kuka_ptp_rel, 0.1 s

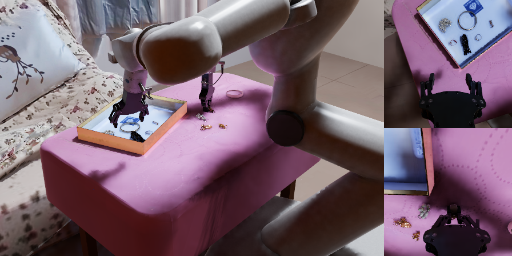R joints 48 43 -83 -95 134 37 -67, 339 -174 13, 0 0 -100, 6 -100 0, 12. L joints -69 67 93 -114 -88 47 16, 402 213 132, 35 -25 -90, -59 -81 0, 69. Camera -234 1141 704, 38 -79 -47, -90 -43 0

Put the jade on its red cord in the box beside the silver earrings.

R: PTP_REL {A1 0.81, A2 0.85, A3 0.31, A4 -2.08, A5 1.33, A6 -0.05, A7 -1.73}
R: GRIP(4.0)
L: GRIP(69.3)
